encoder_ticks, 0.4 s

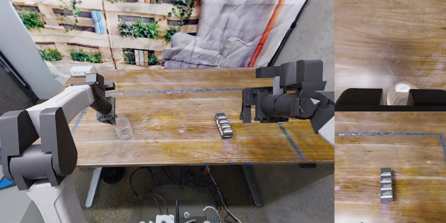R joints 0 73 71 -41 0 -1, 338 -253 230, 74 0 -68, 1 -100 1, 73. L joints 5 118 95 -42 6 0, 458 272 80, 44 -7 -90, 5 -99 9, 5. Camera 1 34 624, 69 -1 -72, -3 -100 -2
2050,2875,2856,1582,2051,2039,73,2102,3387,3134,1569,2113,2043,5

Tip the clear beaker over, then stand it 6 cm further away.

2050,2875,2856,1582,2051,2039,73,2102,3393,3134,1573,2112,2043,0
